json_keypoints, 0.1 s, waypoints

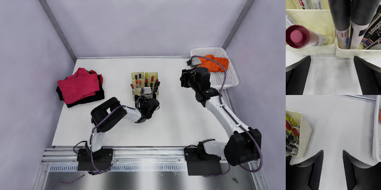R 385 -212 231, 88 21 -43, 23 -97 0, 35. L 350 17 35, 92 5 -40, 6 -100 0, 82. Camera -160 16 970, 51 1 -86, 0 -100 -2
{"right": {"points": [279.0, -237.5, 282.3, 378.2, -185.7, 231.0, 391.0, -239.2, 231.1]}, "left": {"points": [240.3, 10.2, 82.1, 353.3, -34.4, 34.4, 347.3, 67.8, 34.6]}}

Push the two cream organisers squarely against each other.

{"right": {"points": [279.3, -237.3, 283.2, 378.3, -185.4, 231.3, 391.2, -239.7, 231.7]}, "left": {"points": [240.7, 10.3, 73.8, 353.2, -35.6, 26.4, 349.2, 66.6, 28.3]}}
